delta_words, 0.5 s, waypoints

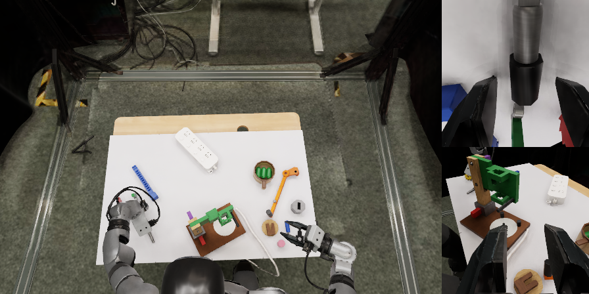R 193 977 135, -87 24 43, 44 0 90, 31. L -314 1163 227, -12 98 18, -88 -2 -47, 49. Camera 1196, -1 92 38, 100 1 0

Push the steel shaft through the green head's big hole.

R tipaway 0 open 1 L right 1 up 5 away 9 tipaway 1 close 1
